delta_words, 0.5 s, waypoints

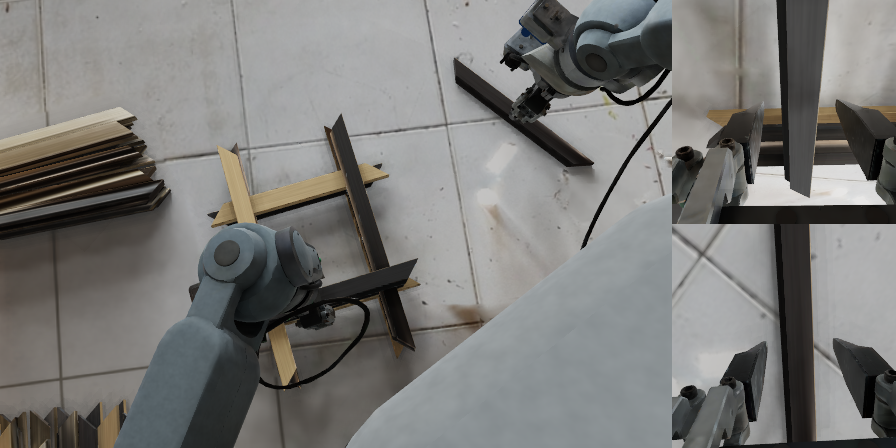R 271 1136 454, -14 98 11, 64 0 77, 45. L -14 1089 168, 24 97 7, -29 0 96, 47. Camera 1188, 0 97 24, 100 0 0

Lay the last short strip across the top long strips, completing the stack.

R right 0 tipaway 0 open 1 L right 1 up 18 away 1 tipaway 0 open 2
